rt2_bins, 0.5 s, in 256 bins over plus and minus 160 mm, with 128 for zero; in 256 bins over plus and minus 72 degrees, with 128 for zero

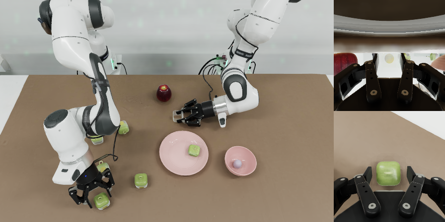R 811 -270 46, 41 24 -88, 50 -87 0, 68. L 441 27 17, 0 -92 -39, 100 0 0, 45. Camera 1042 -65 880, -59 3 -81, 3 100 2

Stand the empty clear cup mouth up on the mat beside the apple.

0 128 128 128 128 128 128 175 127 128 129 128 128 127 10
